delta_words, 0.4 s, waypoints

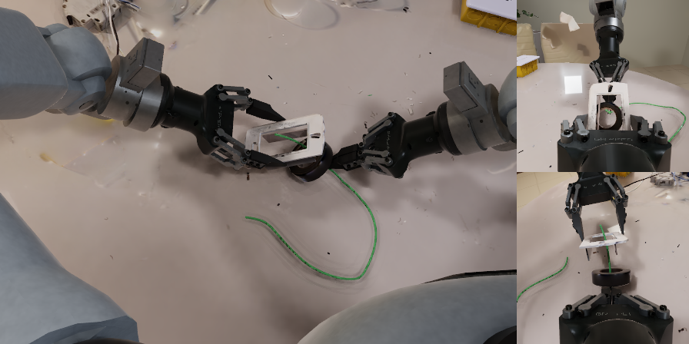R 231 836 432, -70 72 3, 18 13 97, 2. L 155 795 440, 93 36 -4, -4 0 -100, 65. Camera 868, 14 89 44, 99 -15 0

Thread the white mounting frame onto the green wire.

R right 0 close 2 L right 1 down 15 away 2 tipaway 0 close 41
